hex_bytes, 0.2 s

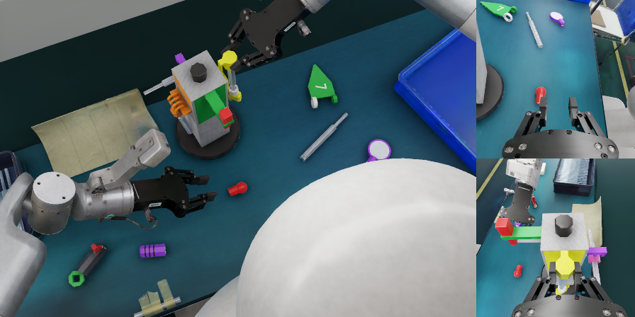R -5 772 379, -73 52 -44, -50 1 86, 21. L -59 910 198, 85 49 20, 38 -31 -87, 28. Camera 1034, 0 96 27, 100 0 0

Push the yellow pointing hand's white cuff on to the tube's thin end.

7E980C7F98087FF7DDFFF80080080080080080096A
